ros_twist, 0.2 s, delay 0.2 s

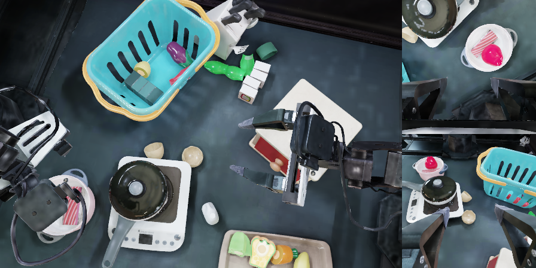R 37 -56 202, 0 93 -38, 100 2 5, 62. L -66 247 180, 0 1 -100, -83 55 1, 61. Camera -102 -25 706, 27 7 -96, 24 -97 0

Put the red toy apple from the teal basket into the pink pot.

right_twist: {linear: {x: 0.000, y: 0.000, z: 0.000}, angular: {x: 0.00, y: 0.00, z: 0.00}}
right_gripper: {position: 0.062}
left_twist: {linear: {x: 0.034, y: -0.011, z: 0.011}, angular: {x: 0.00, y: 0.03, z: 0.10}}
left_gripper: {position: 0.062}
